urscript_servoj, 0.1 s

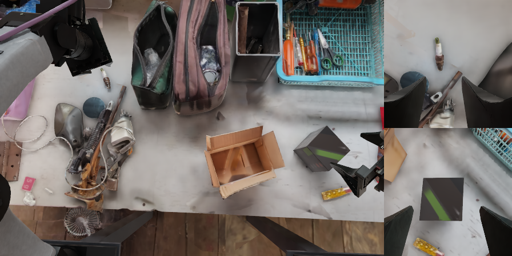R joints -23 64 32 -26 -48 -53, 260 -292 152, 62 55 -57, 69 -72 6, 87. L joints -4 122 92 -39 -9 -25, 459 276 95, 37 13 -92, 37 -93 2, 47. Camera 190 20 692, 19 3 -98, 4 -100 -2
servoj([-0.3933, 1.1148, 0.5587, -0.4500, -0.8372, -0.9307]) # right
rq_move(1) # right
servoj([-0.0774, 2.1263, 1.6026, -0.6741, -0.1565, -0.4357]) # left
rq_move(118) # left

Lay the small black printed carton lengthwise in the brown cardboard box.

servoj([-0.5291, 1.0861, 0.3908, -0.2999, -1.0193, -0.9247]) # right
rq_move(0) # right
servoj([-0.0751, 2.1515, 1.6042, -0.6687, -0.1784, -0.4738]) # left
rq_move(120) # left
